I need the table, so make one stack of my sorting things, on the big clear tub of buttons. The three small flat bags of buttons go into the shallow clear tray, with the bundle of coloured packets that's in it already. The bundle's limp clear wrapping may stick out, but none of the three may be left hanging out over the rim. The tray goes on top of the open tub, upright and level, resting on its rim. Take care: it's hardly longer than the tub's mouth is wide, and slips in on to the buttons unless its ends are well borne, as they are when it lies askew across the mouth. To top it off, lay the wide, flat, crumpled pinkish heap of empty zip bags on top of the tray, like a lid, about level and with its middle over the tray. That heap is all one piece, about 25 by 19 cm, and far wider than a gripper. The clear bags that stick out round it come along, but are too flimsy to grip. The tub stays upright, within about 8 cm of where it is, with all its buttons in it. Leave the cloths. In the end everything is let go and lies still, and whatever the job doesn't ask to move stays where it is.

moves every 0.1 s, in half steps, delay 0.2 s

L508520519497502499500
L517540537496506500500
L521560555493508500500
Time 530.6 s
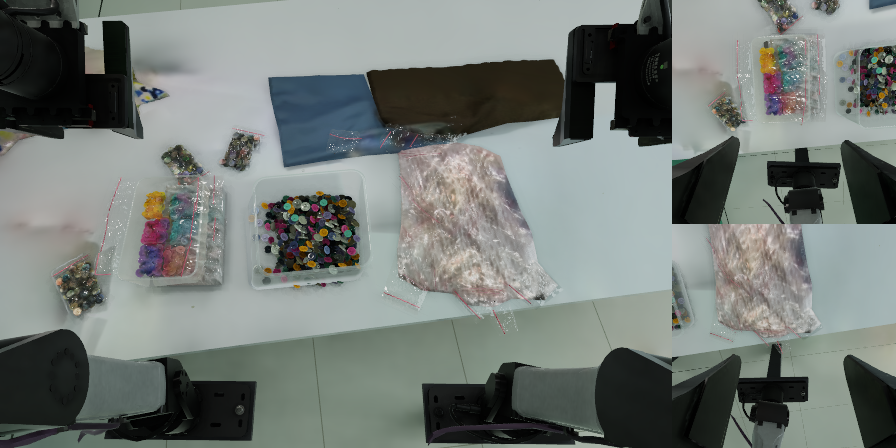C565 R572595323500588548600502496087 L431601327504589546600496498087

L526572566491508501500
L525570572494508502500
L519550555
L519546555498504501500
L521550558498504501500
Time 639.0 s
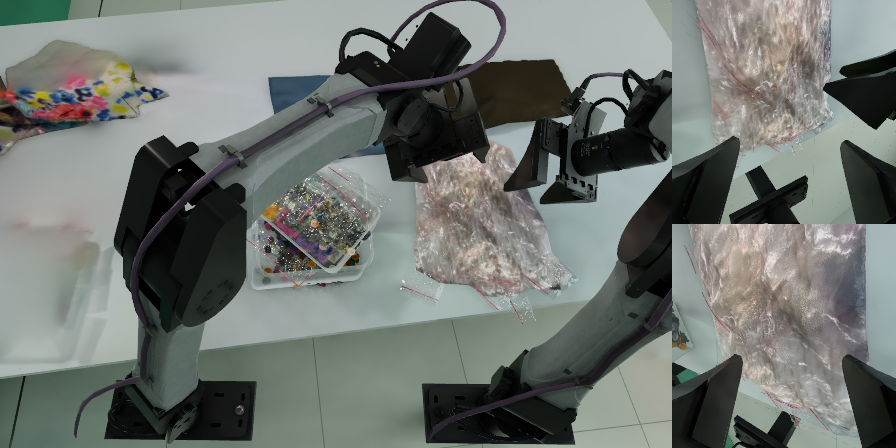C565 R581660341450582529584554496085 L543643339556578528581441503086

R497498495 L517550508505508490500
R498498494 L514542507505506490500
R498500494 L513530506503506491500
R498500494 L510528505503506493500
R500500496 L510528505503506493500
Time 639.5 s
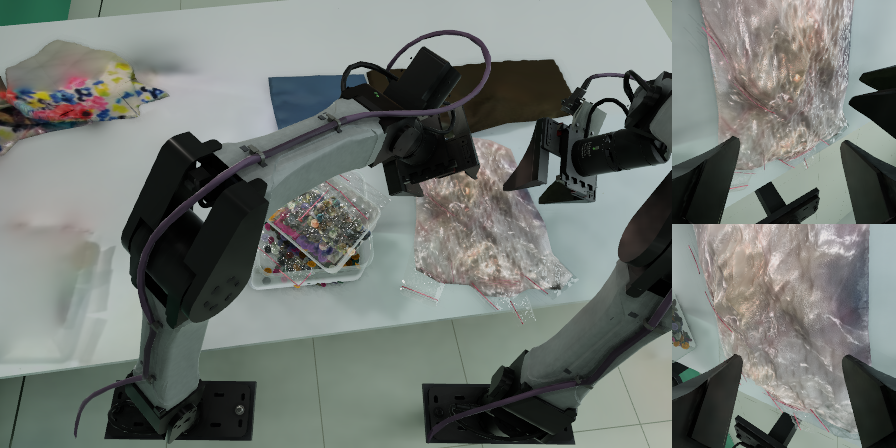C565 R580660341448581529583555496085 L544653339557578527580440502086

L507532503503506493500
L504536500501506494500
L504536500501506494500
L506534501501506494500
L506528501501506494500
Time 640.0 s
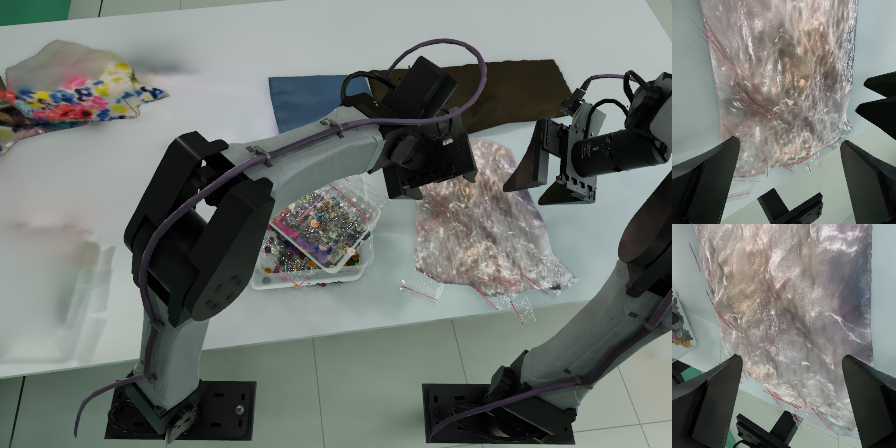C565 R580660340448581528583555496085 L544656340557577528580440502086

L506522501501506494500
L506518501501506494500
L504516500501506494500
L503516501500504496500
L503510501
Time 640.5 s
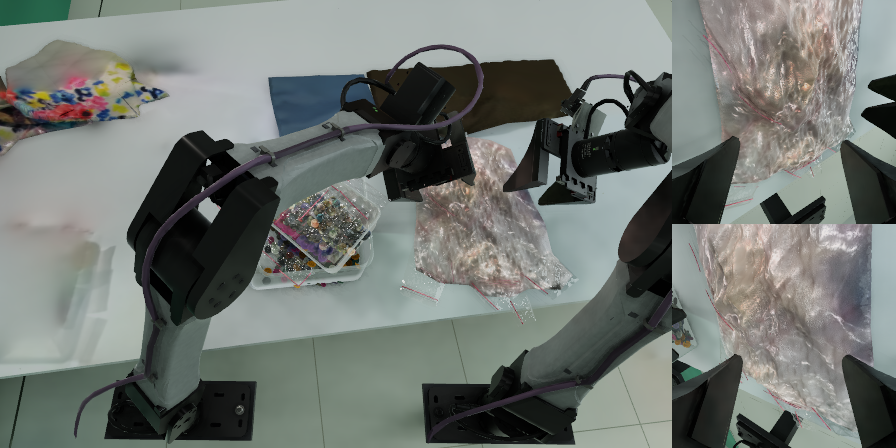C565 R580660340448581528583555496085 L544658340558576528579439501086

L504502502
L503496501
hold
hold
hold
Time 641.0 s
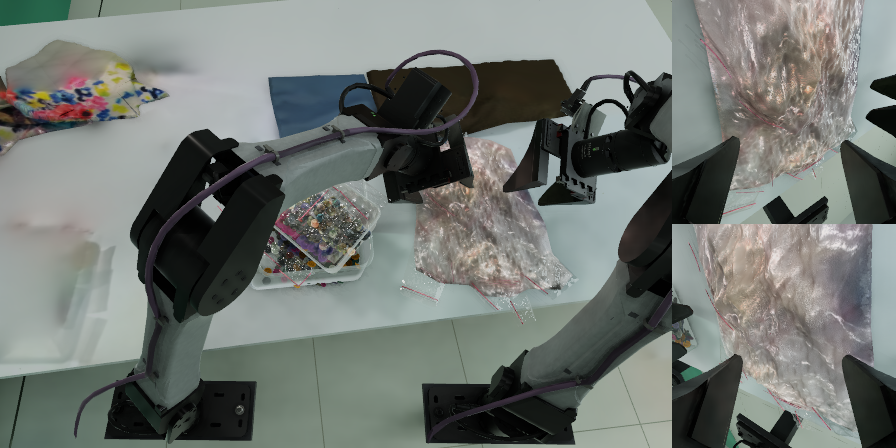C565 R580660340448581528583555495085 L545660340560575527578437500086

R497508495499506498500 L496514500500508500500
R493516490499514498500 L493528504500514500500
R497512495501514497500 L495528503500514500500
R506506513510510493500 L496536500499510503500
R516498528517506489500 L501530497500506500500
R516502525517506489500 L502526496
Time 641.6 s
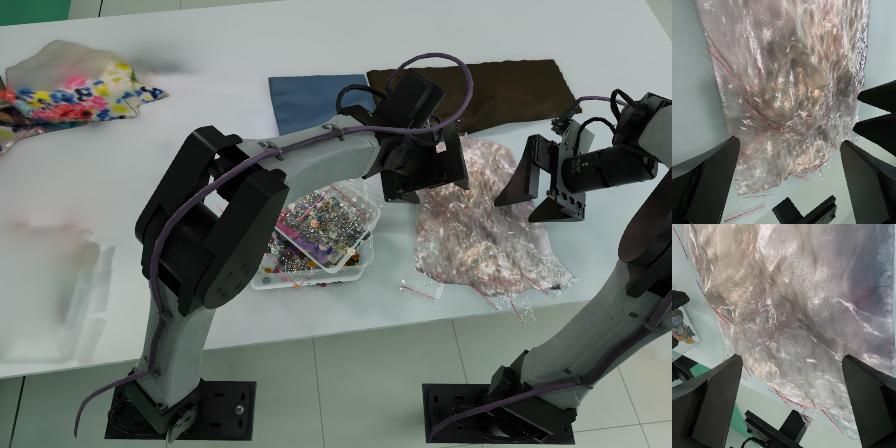C565 R577665335446580524581558488085 L544663341561575524578438496086

R515498524515504490500 L503520498
R515500524513504491500 L503518501
R514504525513502491500 L503516501
R511508521512502492500 L502520499
R511512521510502493500 L502524499
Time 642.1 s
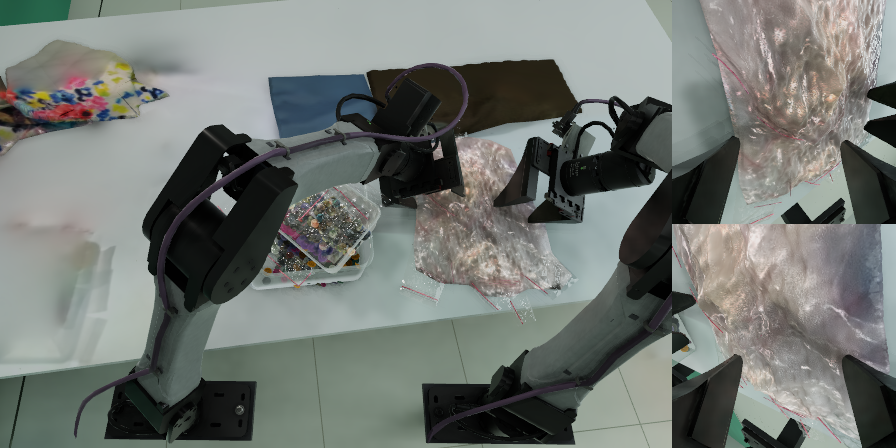C565 R578667336447581527581557488085 L544667341562575523578437495086

R511510521510502493500 L502522499
R511508521507502493500 L502516499
R510506520507502493500 L502510499
R509506518507502493500 L499510498
R509506518507502493500 L498510497
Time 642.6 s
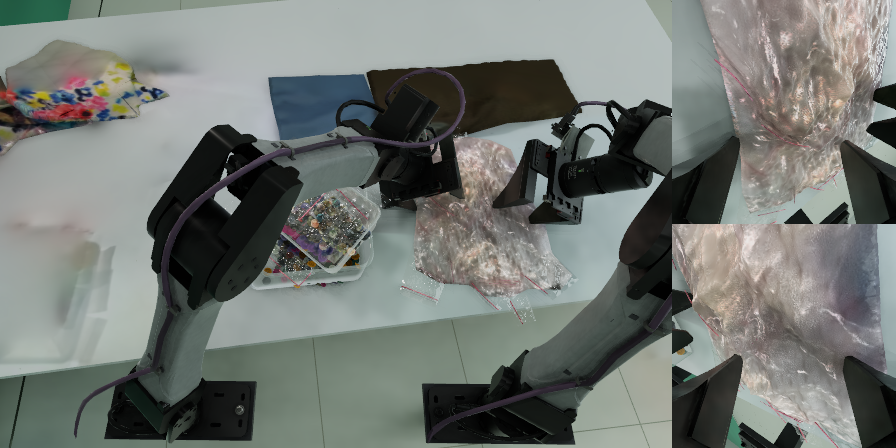C565 R578668336448581528581557489085 L544670341563574523577437494086

R509506518507500493500 L498510497
R508506516507500493500 L498510497
R508506516507498493500 L498510497
R510506515507498493500 L498510497
R510506515507498493500 L498510497
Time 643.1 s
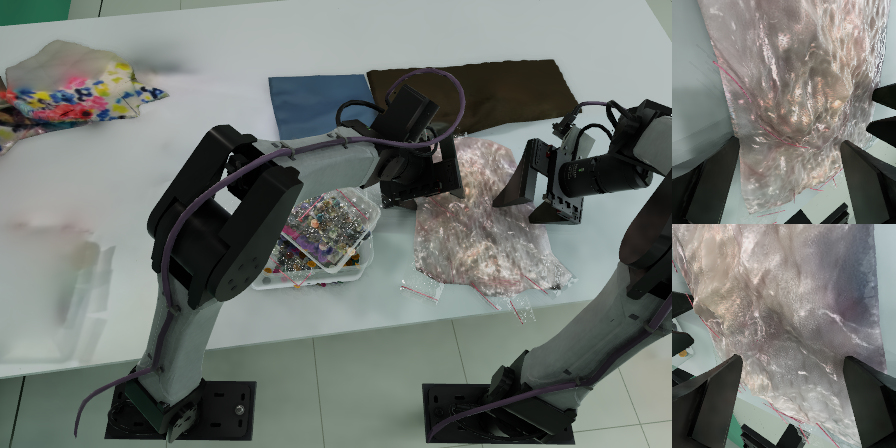C565 R578668336448581529581557487085 L544670341563574524577437494086

R511506514507498493500 L498510497
R511506514507498493500 L498508497
R511506514507498493500 L498508497
R510506512507498493500 L498508497
R509506513507498493500 L498508497
R509506513507498493500 L498508497
R510506512507498493500 L498508497
R510500512507498493500 L498506497
R510494512507498493500 L499502498
R509490513507498493500 L499500498
R509484513507498493500
R509480513507498493500
R509478513507498493500
R509478513507498493500
R509478513507498493500
R509478513507498493500
R509478513507498493500
R508478512507498496500
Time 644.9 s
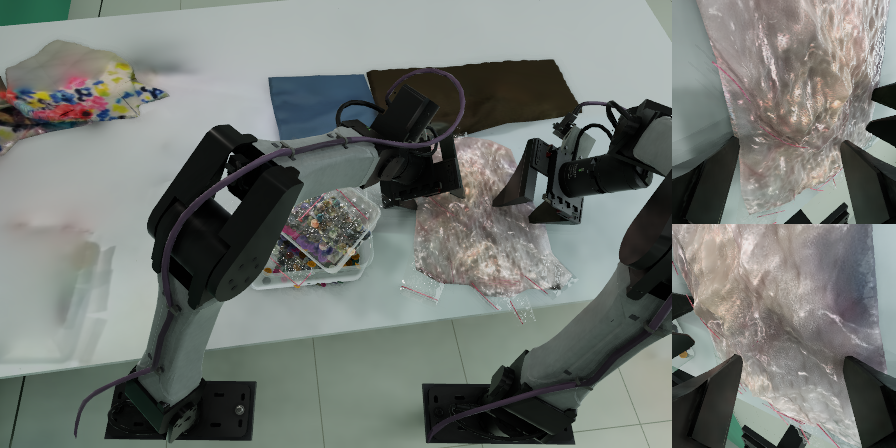C565 R578668336449581529581557487085 L544670341563574524577436494086

R504478509506498498500
R500482507
R497488502
R495494496
R494498494
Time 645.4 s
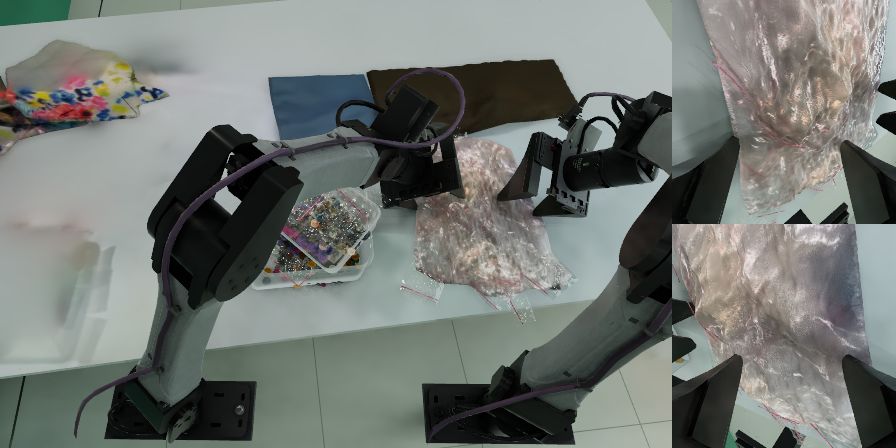C565 R580666339452581532584554489085 L544670341563574524577436494086

R493498493
R493498493
R494498494
R493498497
R494498499
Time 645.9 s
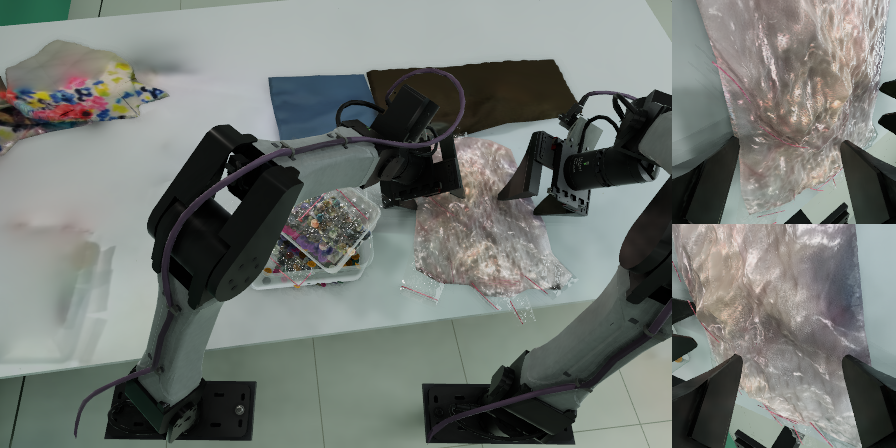C565 R580666339452581532584554490085 L544670341563574524577436494086

R496498500
hold
hold
hold
hold
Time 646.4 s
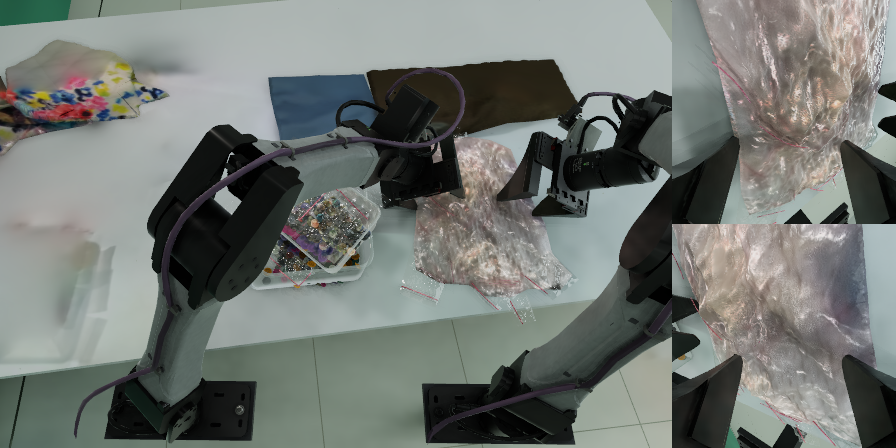C565 R579665338450581532583555490085 L544670341563574524577436494086

R500508500497500499500
R501516502496500500500
R501524502494500502500
R500532500491500504500
R498534497491500504500
R497534495491500504500
R497530492491500504500 L500504500498500504495
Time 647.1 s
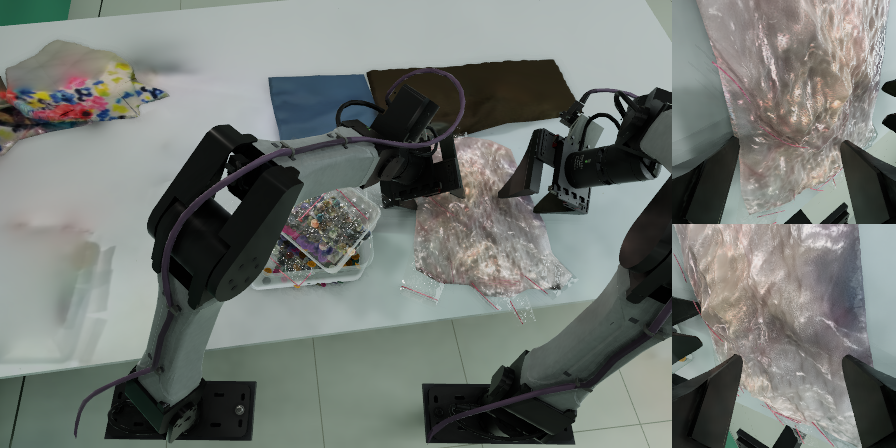C565 R580665339451581532583555490085 L544670341563574524577436494086

R497530492491500504500 L502510499498500504495
R495532492491500504490 L504510500498500504490
R493532493491500504490 L502510499498498504493
R488526493492500503494 L507506500
R483518496 L512504497
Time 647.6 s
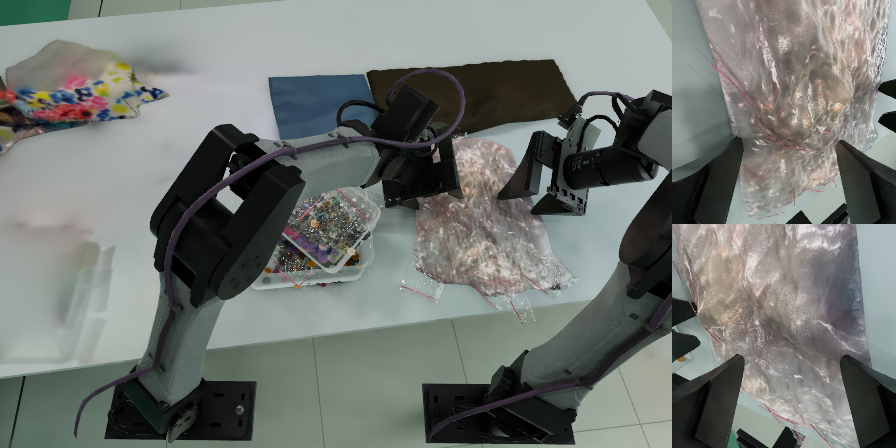C565 R580667339450581531583555489078 L545670341563574523577436494077

R485518495 L512504497
R485518495 L516504495
R480518494 L520502494
R478516495 L522502493
R478516495 L522502493
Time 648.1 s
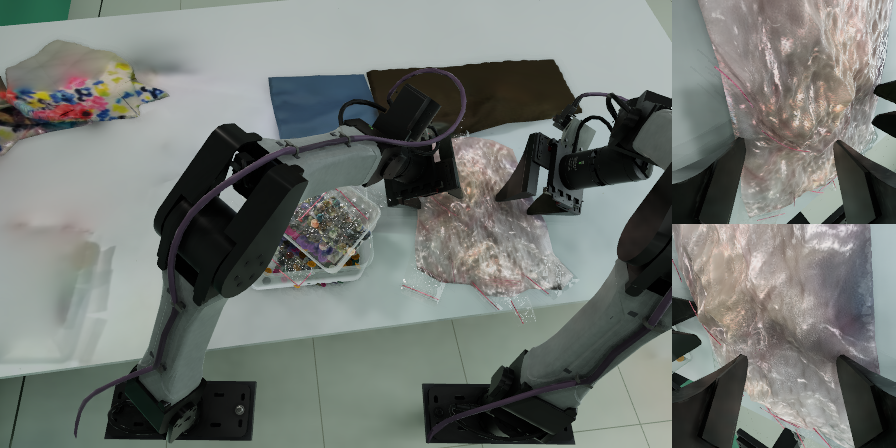C565 R579667339450581530583555490075 L545671342563574523577436494075

R477516494 L521502491
R478516492 L521502491
R478514492 L521502491
R478514492 L521502491
R478516492 L521502491
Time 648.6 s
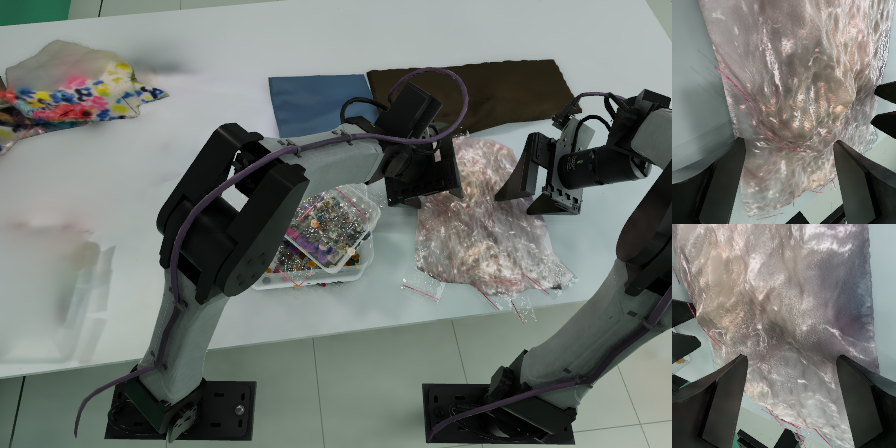C565 R579667340451582530583554489075 L545671342563575522577437495075

R478514492 L521502491
R478514492496500505500 L521502491
R478510492495500508500 L521502491
R480506491495500510500 L521500491
R481504489495500510500 L521502491
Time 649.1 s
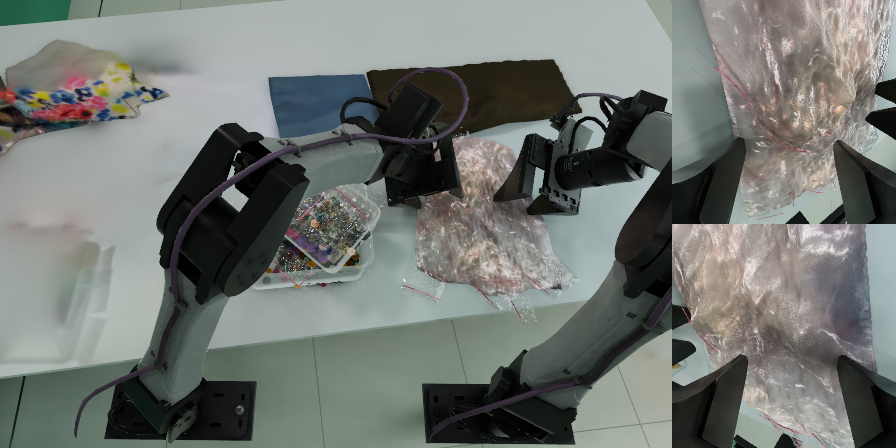C565 R579669340453583531585552489076 L545671342563575522577437495075

R481504489495500510500 L521502491
R482504490495500510500 L521500491
R482504490495500510500 L521502491
R482504490495500510500 L521502491
R482504490495500510500 L521500491
R482504490497500509500 L521502491
R482504490497500509500 L521502491
R482504490495500510500 L521500491
R482504490495500510500 L521500491
R482504490495500510500 L521502491
R482492490494500509500 L521490491
R481480493495500510500 L522478493
R481470493495500510500 L522468493
R482458495495500510500 L520458494
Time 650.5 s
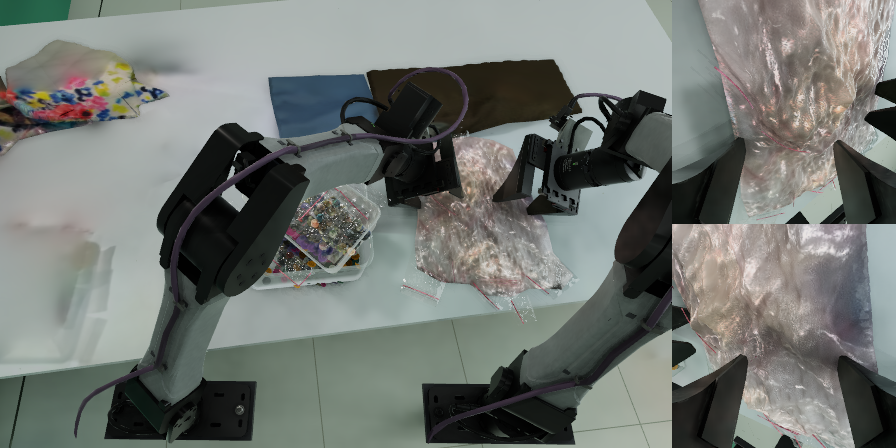C565 R579669340453583531585552489076 L545671342562575522578437495075

R482452495494500509500 L520450494
R487444499495500508500 L524440494504502495500
R491448501500500507500 L530440495505502492500
R497454502 L533440495505502490500
R498458504 L534438497506504487500
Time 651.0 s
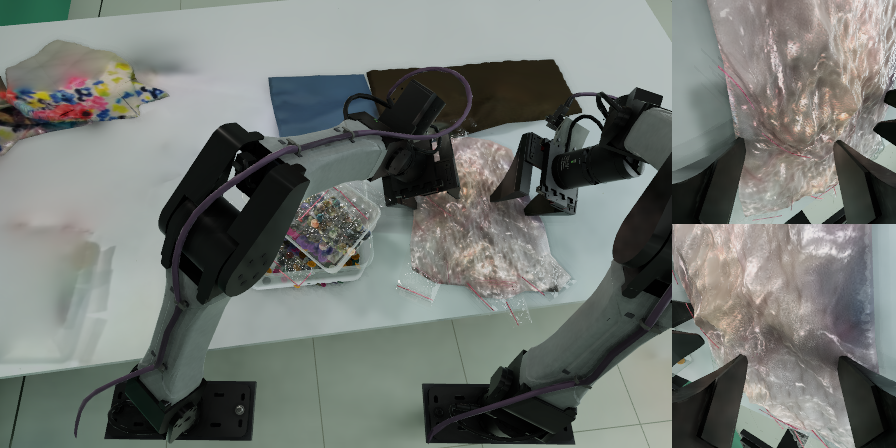C565 R577667339451583528584554488076 L543671342557579522581442497075

R500458504 L537438498507504486500
R502460506 L537438498507504486500
R502460506 L537438498507504486500
R502464506 L535440499507504486500
R502472506 L536442501507504486500
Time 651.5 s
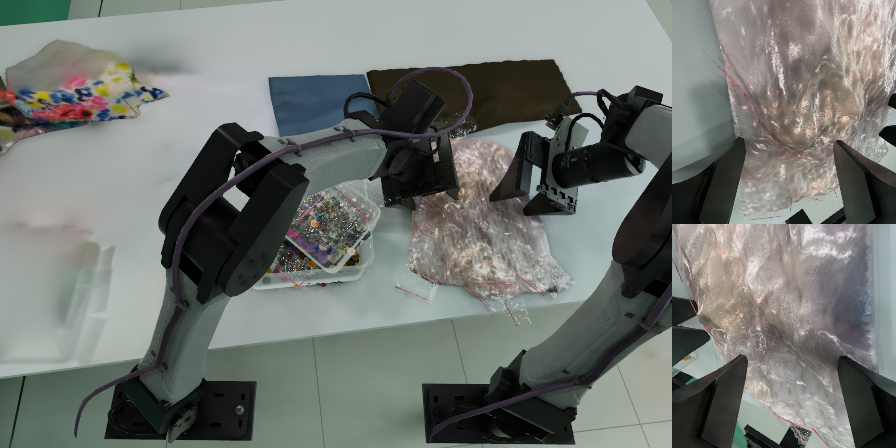C565 R576666339450582527583555488076 L543671341556580521582443498075

R501482502 L533444503509502485500
R498494501 L529450505507502486500
R494500499 L524456504506502487500
R493502500 L522456505506502487500
R493502500 L520458506506502487500
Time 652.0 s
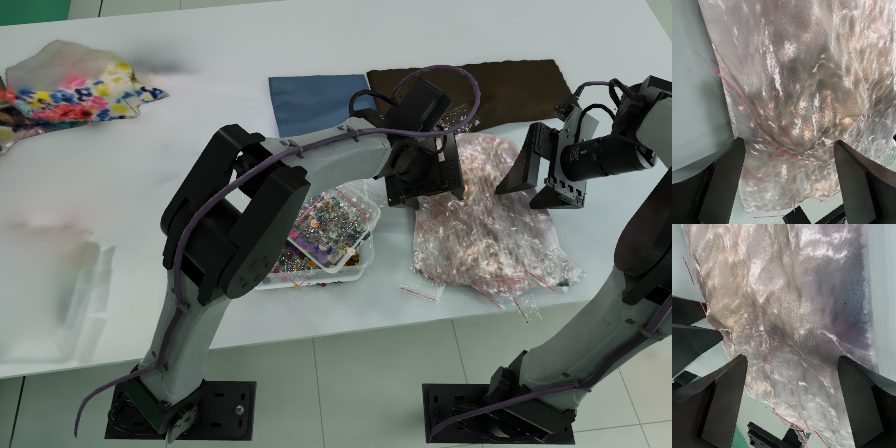C565 R577661340451582529583554488076 L544670341556580521582443497075

R494504499 L520462506506502487500
R494504499 L520464506506502487500
R493504497 L520466506506502487500
R493506497 L520466506506502487500
R493506497 L520468506506502487500
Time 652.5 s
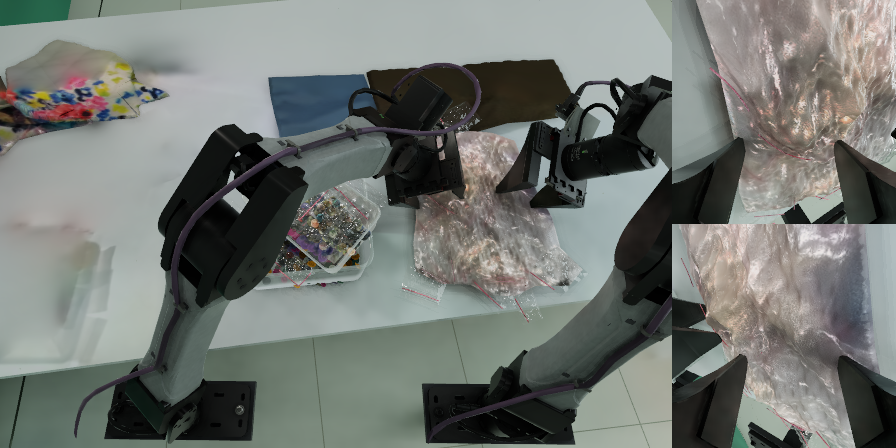C565 R577661340450581530583555488076 L544668341557580522582443497076

R493506497 L520468506506502487500
R493506497 L520468506506502487500
R493506497 L520468506506502487500
R493506497 L520468506506502487500
R493506497 L520468506506502487500
R493506497 L520468506506502487500
R493506497 L520468506506502487500
R492490498 L520448506506500487500
R490476499 L518428505505500485500
R487454499498496501500 L515402505505498485500
R484438498498494501500 L513384506505498485500
R480428494497492502500 L511378502505496485500
R475428487492490503500 L506384501503494486500
R469428482489490505500 L502394499500494488500
R465428480489488505500 L499406498498494489500
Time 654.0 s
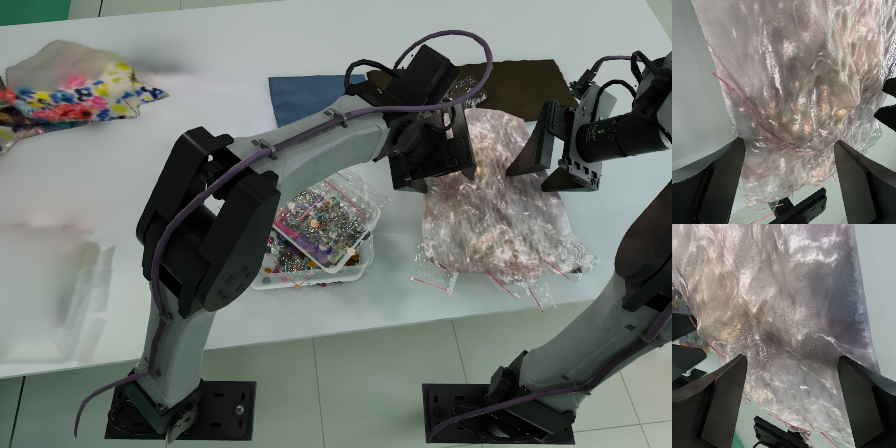C565 R578650343451581533584554491076 L545652341559576525579439497076

R463426479489488505500 L496416498496494491500
R459422477487488506500 L492420498497492492500
R445428474487484506500 L475428495496488493500
R429436472487482506500 L461438492497486495500
R408460469484476505500 L445456493498480494500
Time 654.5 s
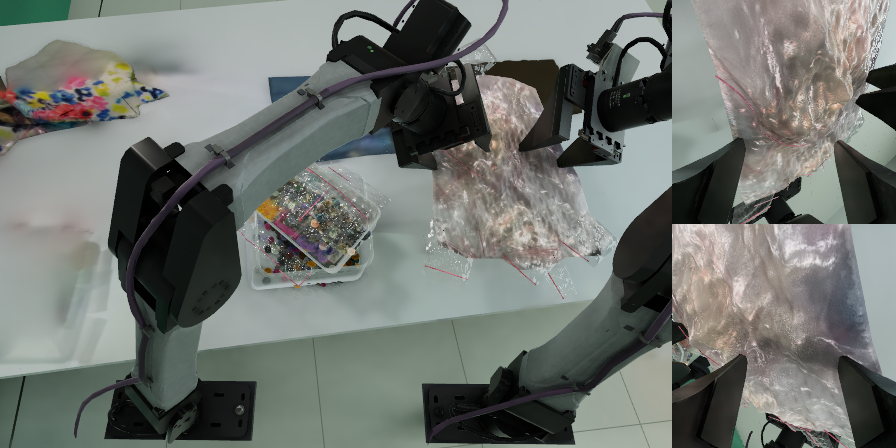C565 R577634344451581532584553495077 L544632340562573528577436499076

R397472466484474505500 L438472497503476491500
R394482473491474504500 L436494504505472490500
R397484481497474502500 L440506517510470489500
R404486491503478501500 L439516527511470491500
R404490495504480500500 L436524530510470493500
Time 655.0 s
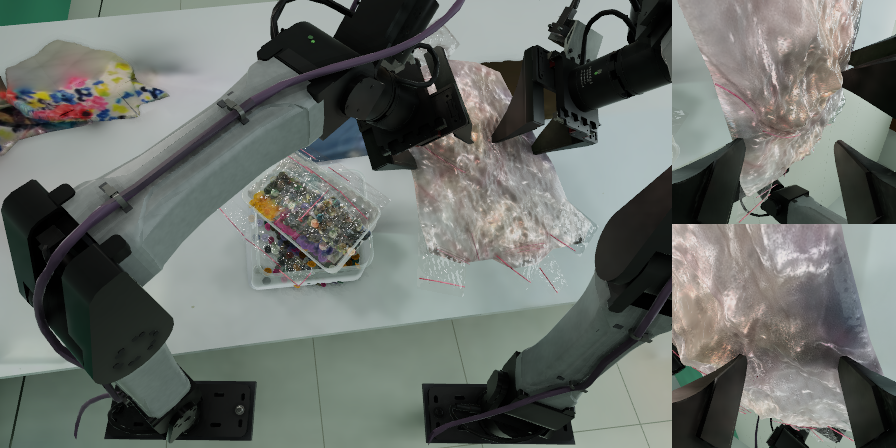C565 R563627344446581523584554507077 L532619332562571534574433506076

R399494491503480501500 L430528528508468495500
R397496488500482500500 L426530526508468497500
R402496485498484501500 L425536520504470500500
R406494484498484501500 L425542517502470503500
R426496486497490502500 L443544523500476504500
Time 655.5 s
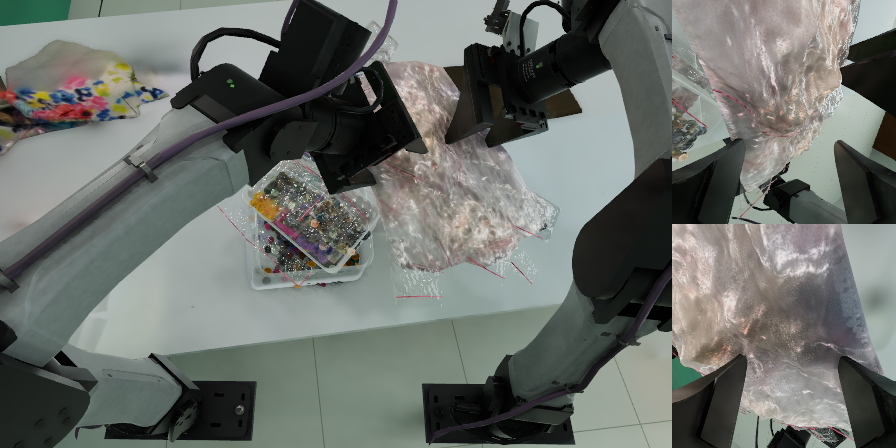C565 R545625344443581516582553523077 L517618326558569543570431516076

R425494487497490502500 L438548519497474507500
R419494486497490502500 L429552512494474509500
R428494487497490502500 L435554514495476510500
R416490488498488504500 L428552513495472510500
R410490489499486503500 L422554515495470510500
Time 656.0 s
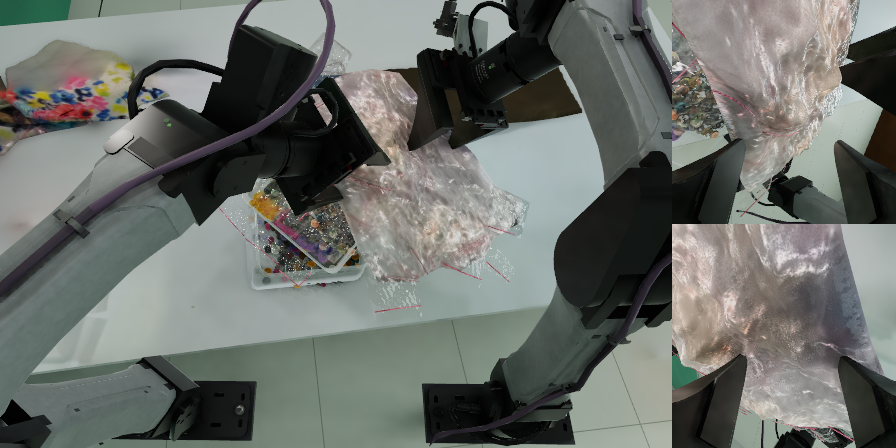C565 R532625342442581509579553531077 L506618321554569548568430524076

R396490484497484502500 L409554511495468510500
R389492476492482503500 L403556508496466512500
R390498473488482503500 L403556508494466513500
R392506472484482501500 L404558510494464513500
R394514480487482501500 L411558517496464512500
